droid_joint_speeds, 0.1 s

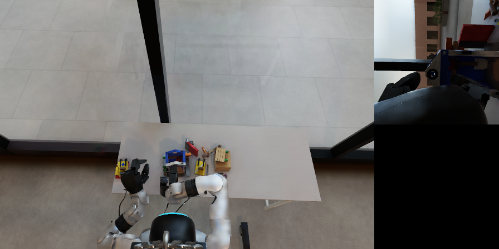R joints -90 -20 92 -13 -83 -59 39, 293 8 152, 99 -12 -1, -1 -3 -100, 49, tips -22 57 131, -24 113 125, -51 43 53. L joints -7 35 -33 -38 17 49 59, 304 127 218, 85 -44 -30, 47 34 82, 16, tips 19 70 124, 14 87 123, 47 33 51. Camera 31 -30 1110, 45 -1 -89, 0 -100 2

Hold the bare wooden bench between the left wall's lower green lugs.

[0.05, -0.11, -0.04, -0.13, 0.07, 0.06, 0.12, 0.49, 0.000, 0.000, 0.000, 0.000, 0.000, 0.000, 0.000, 0.000, 0.000, 0.00, 0.00, 0.00, 0.00, 0.00, 0.00, 0.00, 0.79, 0.000, 0.000, 0.000, 0.000, 0.000, 0.000, 0.000, 0.000, 0.000]
